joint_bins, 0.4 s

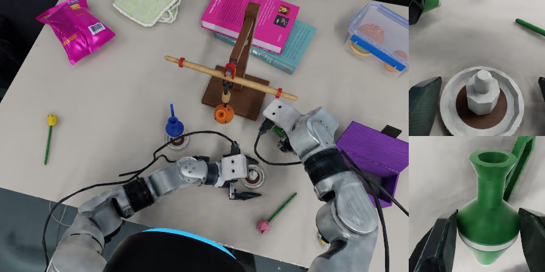R joints -80 -34 67 39 21 54 52, 381 -137 33, 18 10 -98, 85 -51 11, 42. L joints -37 24 -47 11 -24 12 -29, 277 -84 9, 24 -89 -38, -97 -26 0, 71. Camera 88 -9 693, 36 9 -93, 25 -97 0

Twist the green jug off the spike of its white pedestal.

133 132 127 134 128 122 124 85 128 128 128 128 128 128 128 220
